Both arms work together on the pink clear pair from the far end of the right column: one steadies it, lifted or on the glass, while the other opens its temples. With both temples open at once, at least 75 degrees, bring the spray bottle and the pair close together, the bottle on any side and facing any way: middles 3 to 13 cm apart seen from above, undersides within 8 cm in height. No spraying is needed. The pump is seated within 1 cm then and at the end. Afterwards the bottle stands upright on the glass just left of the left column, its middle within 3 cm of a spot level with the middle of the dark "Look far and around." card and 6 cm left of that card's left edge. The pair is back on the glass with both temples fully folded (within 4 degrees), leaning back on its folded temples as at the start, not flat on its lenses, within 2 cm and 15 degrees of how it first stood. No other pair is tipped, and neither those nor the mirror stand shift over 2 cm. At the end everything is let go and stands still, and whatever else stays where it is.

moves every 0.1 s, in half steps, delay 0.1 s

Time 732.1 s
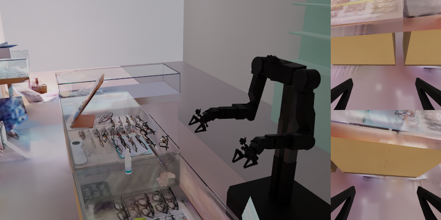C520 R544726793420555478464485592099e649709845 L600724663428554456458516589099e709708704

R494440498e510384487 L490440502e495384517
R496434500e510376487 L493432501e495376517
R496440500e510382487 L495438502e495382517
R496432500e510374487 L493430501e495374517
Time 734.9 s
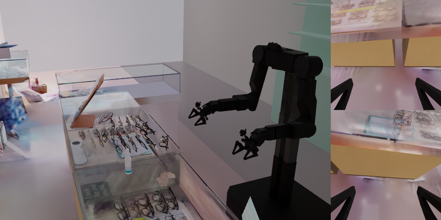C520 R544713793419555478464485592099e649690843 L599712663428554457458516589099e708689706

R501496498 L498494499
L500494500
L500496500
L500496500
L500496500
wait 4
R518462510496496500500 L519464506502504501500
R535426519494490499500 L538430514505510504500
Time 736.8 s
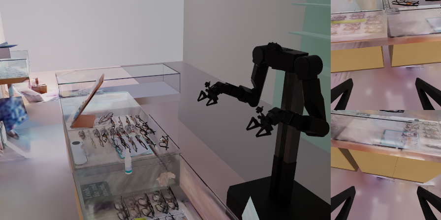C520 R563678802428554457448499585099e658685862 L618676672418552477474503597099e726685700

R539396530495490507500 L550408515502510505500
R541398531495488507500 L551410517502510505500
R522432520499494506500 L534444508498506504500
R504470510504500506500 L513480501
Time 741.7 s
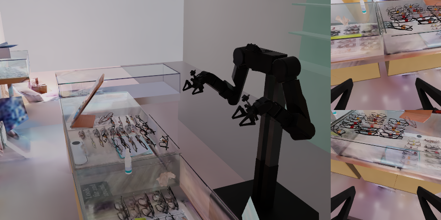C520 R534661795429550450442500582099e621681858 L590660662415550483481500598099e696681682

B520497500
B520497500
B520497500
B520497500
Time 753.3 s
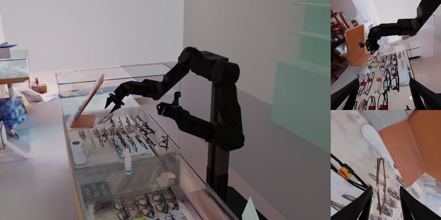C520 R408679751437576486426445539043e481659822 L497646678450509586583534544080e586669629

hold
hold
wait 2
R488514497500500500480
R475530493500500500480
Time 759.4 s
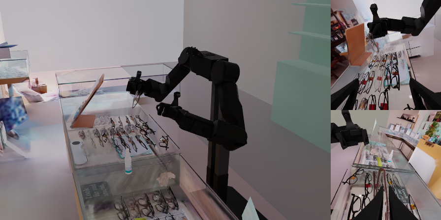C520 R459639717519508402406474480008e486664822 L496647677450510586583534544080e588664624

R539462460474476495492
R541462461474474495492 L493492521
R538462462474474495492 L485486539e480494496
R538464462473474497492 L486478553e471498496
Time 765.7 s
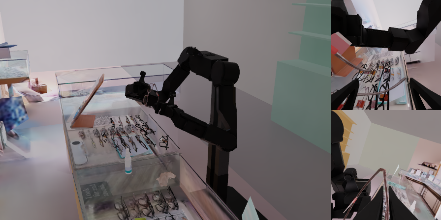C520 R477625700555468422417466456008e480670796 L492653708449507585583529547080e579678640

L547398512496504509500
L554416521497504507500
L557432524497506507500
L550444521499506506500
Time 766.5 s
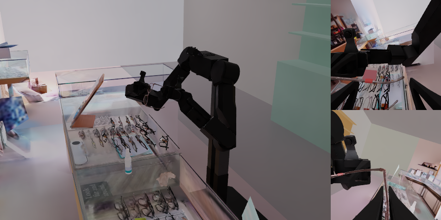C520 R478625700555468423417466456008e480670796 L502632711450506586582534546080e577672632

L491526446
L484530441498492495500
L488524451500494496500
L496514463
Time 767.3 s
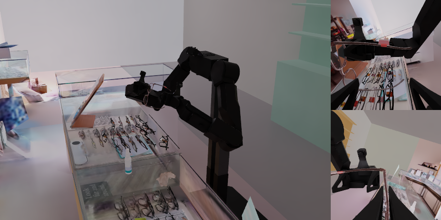C520 R478625700555468423417466455008e480670796 L499638698451505587583535544080e584668628

L500508480
L502508481
L500508480
L501506483
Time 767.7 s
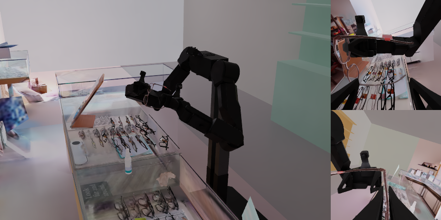C520 R478625700555468423417466455008e480670796 L499640694451506587583535544080e585667627

L501504487
L503502493
L504502495
L504500495
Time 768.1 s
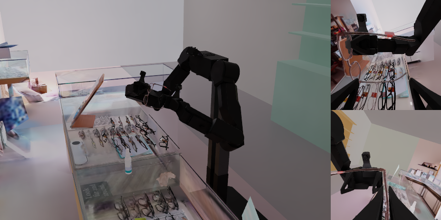C520 R478625700555468423417466455008e480670796 L498640693451506587582535545080e585667627

L504500495
L504502495
L505500498
hold
hold
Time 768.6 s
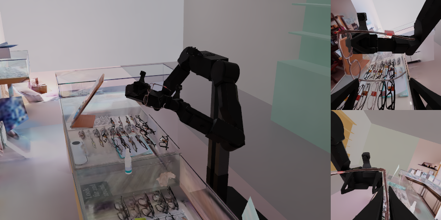C520 R478625700555468423417466455008e480670796 L499641692450506586582534545080e587667627

L502496501
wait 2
L495506472502490494495
L490514443502480490495
L487520429501478487500
L483518428503478488500
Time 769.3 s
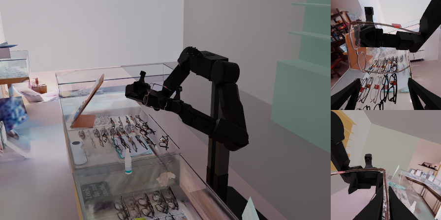C520 R477625700555468423417466456008e480670796 L498643686443508582580531552075e591665626

L482518425505476489500
L485520428505478489500
L485520428503478488500
L484518426503476488500
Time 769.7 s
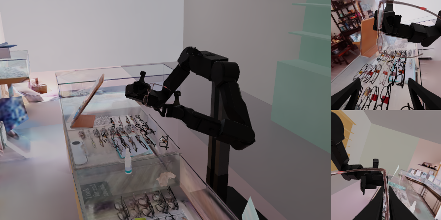C520 R477625700555468423417466456008e480670796 L495647670431512571571524566075e598662624

L487518429503478488500
L487520429505478489500
L484520426505476489500
L486520426503478488500
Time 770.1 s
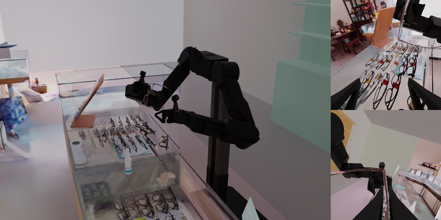C520 R477625700555468423417466456008e480670796 L492650658422515561563519576075e602659624

L487520429503478488500
L487518425503476488500
L489520430505478489500
L488520427505478489500
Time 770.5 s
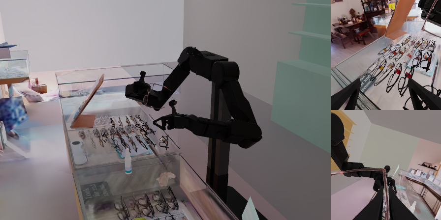C520 R477625700555468423417466456008e480670796 L490654644415521548551513585075e604657623

L487520425505478489500
L488520427503478488500
L486516426502476490500
L484512426504478491500
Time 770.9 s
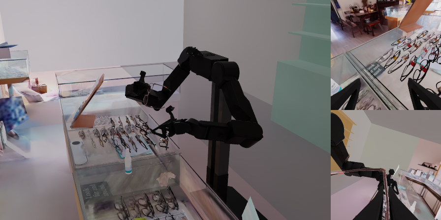C520 R477625700555468423417466456008e480670796 L488659630411528535538508592075e605656622

L484514426504478491500
L480508424503476493500
L481510427501478492500
L482510429501478492500
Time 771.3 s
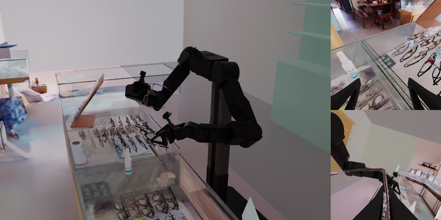C520 R477625700555468423417466456008e480670796 L485664614408535520522503598075e603655621

L475518433502476490500
L471522446502478490500
L467522460503482493500
L475518487503492497500
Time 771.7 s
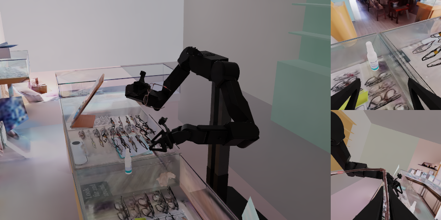C520 R477625700555468423417466456008e480670796 L482667601409541504505502600075e600656620

L476518494503494497500
L475518492502492494500
L471516496504492495500
L474514500503494497500
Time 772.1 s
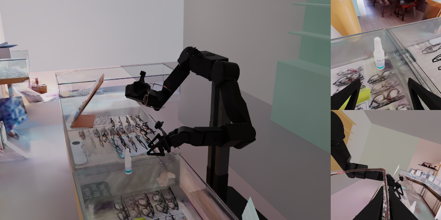C520 R477625700555468423417466456008e480670796 L479670597410544498498501600075e596658620

L476512501501496498500
L478512499501496498500
L478508501503496499500
L480510502503496497500
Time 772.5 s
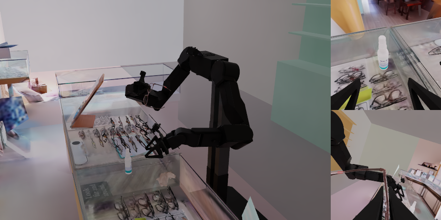C520 R477625700555468423417466456008e480670796 L477672596411546495495501600075e594659621

L480508502501496498500
L482506506
L485502509
L487500510
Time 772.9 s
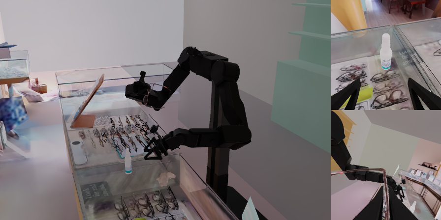C520 R477625700555468423417466456008e480670796 L476674595412547492492501600075e592660621

L488498508
L488498508
L488498508
L491498507
L494500504
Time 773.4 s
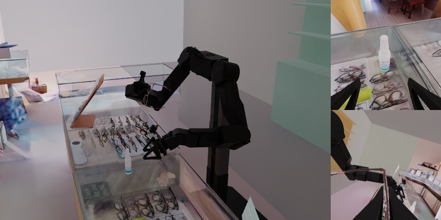C520 R477625700555468423417466456008e480670796 L475674596412547493492501600075e591660621

hold
hold
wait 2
L477510499502500501495
L452522495500500500495
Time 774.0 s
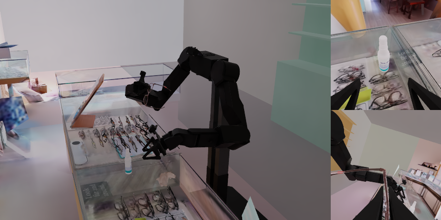C520 R478625700555468423417466455008e480670796 L473675595412547492492501600073e588661621

L443528495503500499490
L452526495503500499490
L471522492501500498490
L476518494503500497495
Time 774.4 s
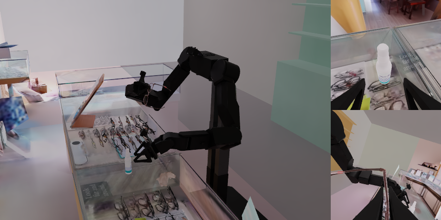C520 R478625700555468423417466455008e480670796 L464679595412546493492501600059e580661622

L478516495
L477510497
L485508500
L490508498
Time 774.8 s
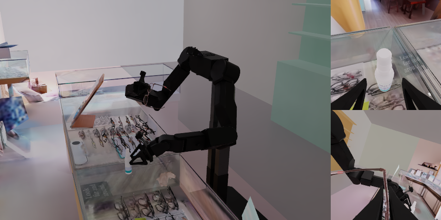C520 R478625700555468423417466455008e480670796 L459682594412547493492500600056e575661622

L490508498
L487506499
L487506501
L489504500
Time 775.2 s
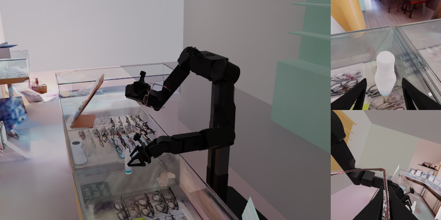C520 R478625700555468423417466455008e480670796 L457683594412547493492500600056e573661622

L494504499500500500495
L498502499500500500495
L499500502500502500490
L499498502500502500490
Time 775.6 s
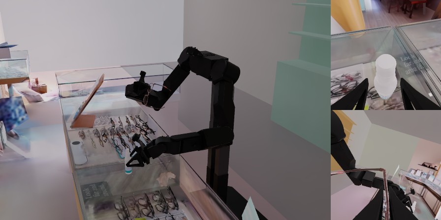C520 R478625700555468423417466455008e480670796 L456684594412547493492500600048e572661622

L500498500500500500490
L503496499500500500490
L502496501500500500490
L502496501500500500490
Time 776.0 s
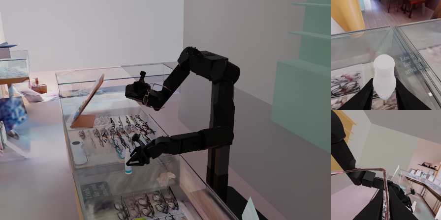C520 R478625700555468423417466455008e480670796 L456684594412547493492500600031e572661622

L502496501500500500490
L503498499500500500490
L502498501500500500490
L503498497500500500490
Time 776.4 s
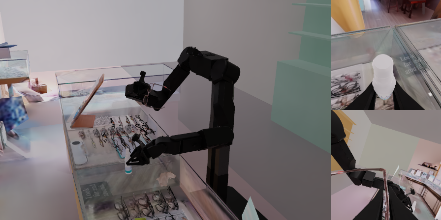C520 R478625700555468423417466455008e480670796 L456684594412547493492500600023e572661622

L501498498500500500490
L501498498500500500495
L500500500500500500495
L501498498500500500495
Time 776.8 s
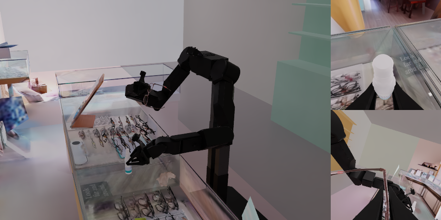C520 R478625700555468423417466455008e480670796 L456684594412547493492500600023e572661622

L500498500502500501505
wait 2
L501472507
L505446513
L510418542498510504500
L520406559497516507500
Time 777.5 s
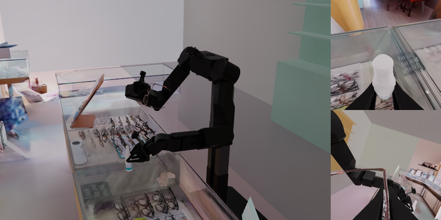C520 R478625700555468423417466455008e480670796 L456679597413550496494498600023e572661622

L530412572495518507500
L534416584497520503500
L530428578496518505500
L525438568495514507500
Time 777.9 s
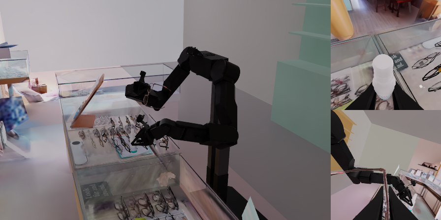C520 R478625700555468423417466455008e480670796 L462663614413548508508499600023e578661621

L529456560498512504500
L529464565498514504500
L529468565497514503500
L527472564497512503500
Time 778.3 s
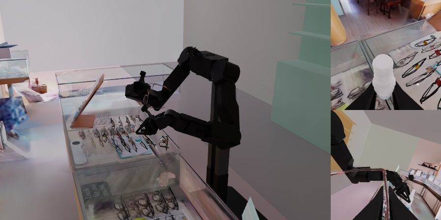C520 R478625700555468423417466455008e480670796 L467657626414548516517499599023e581662622

L527472564498512504500
L528472571499514502500
L527474568499514502500
L527474575500516504500
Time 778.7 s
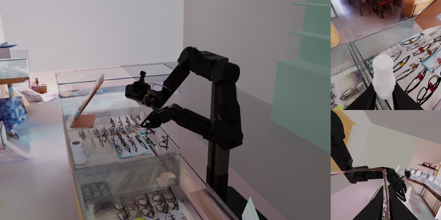C520 R478625700555468423417466455008e480670796 L472653638415548522525500597023e583663623

L527480575499514502500
L527482575499514502500
L526480581501518503500
L528482582502518501500
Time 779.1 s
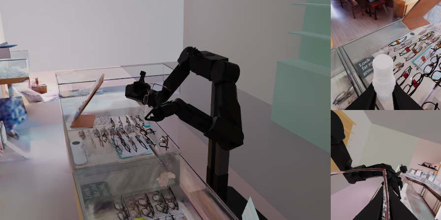C520 R478625700555468423417466455008e480670796 L476649649416547528532501595023e584664624

L527482579502516501500
L528482582501516503500
L528482582501516503500
L526482576500516500500
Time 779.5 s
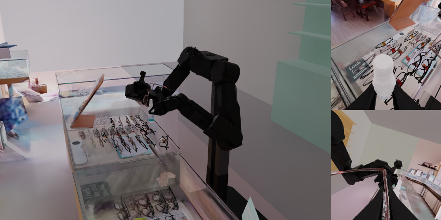C520 R478625700555468423417466455008e480670796 L480646662419547536541500591023e583666625

L518486554502512501500
L514484543500508504500
L512486538501506503500
L512488542501510503500
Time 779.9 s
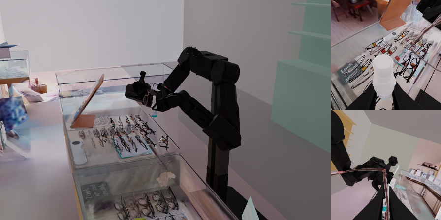C520 R478625700555468423417466455008e480670796 L484645671422548541546499589023e581667627

L511488535499508502500
L508488527
L506484527500506504500e491490492
L503484523500506504500e492486488
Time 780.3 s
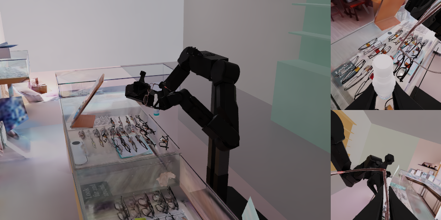C520 R478625700555468423417466455008e480670796 L486644677424547545550498587023e580668628

L507490518
L508488517
L508488517498504504500
L503488512
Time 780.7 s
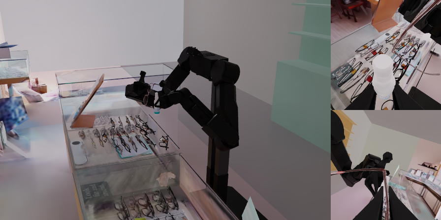C520 R478625700555468423417466455008e480670796 L487643679425547545551498586023e579667627

L501492507
L499492506
L499492506e495490491
L500492504e495490491
L503492503
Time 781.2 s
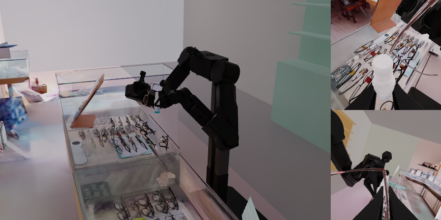C520 R478625700555468423417466455008e480670796 L487643681425547546552499585023e578667627

L500494500
L500494500
hold
hold
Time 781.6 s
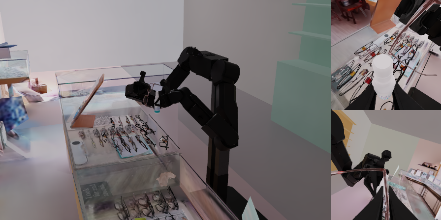C520 R478625700555468423417466455008e480670796 L487642681424546546552499585023e578667626

hold
hold
L482508477500498500500
L465518455500496500500
L451534431501490494500
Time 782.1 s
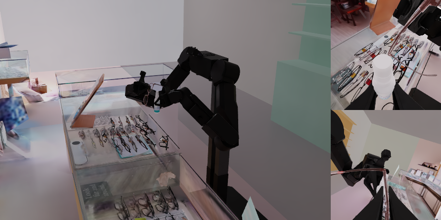C520 R478625700555468423417466455008e480670796 L486642680424545547553501585023e578666626

L464526447502490494500
L464520447503490497500
L459520443502492501500
L449530426502488496500
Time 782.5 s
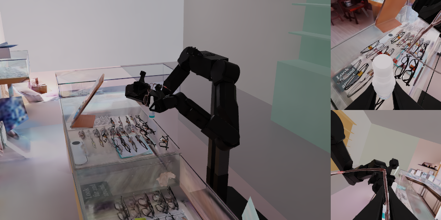C520 R478625700555468423417466455008e480670796 L479647672423546545551500586023e579664624

L463522439500490496500
L464518441501490498500
L459520439500490500500
L451530427502488496500
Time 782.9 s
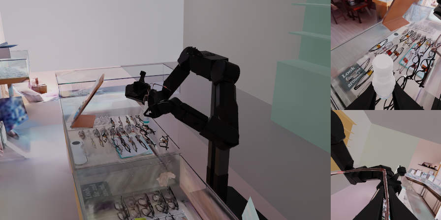C520 R478625700555468423417466455008e480670796 L472652663422546542548501588023e578663623

L466522446503492497500
L466524446502492496500
L462528442501492498500
L450530429502488496500
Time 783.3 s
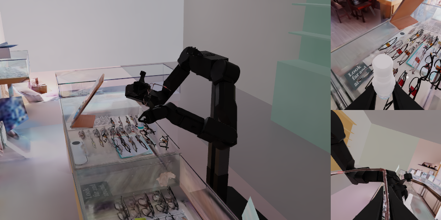C520 R478625700555468423417466455008e480670796 L464656652420545539544501590023e575661622

L467528451502492494500
L469532456502494496500
L464538456503494499500
L458542447504490495500
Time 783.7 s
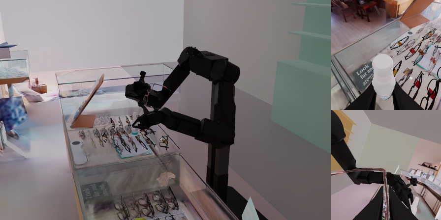C520 R478625700555468423417466455008e480670796 L458660642418546535540502592023e571660621

L463554454504492495500
L466562462503492497500
L477558473505492493500
L482552481504494495500
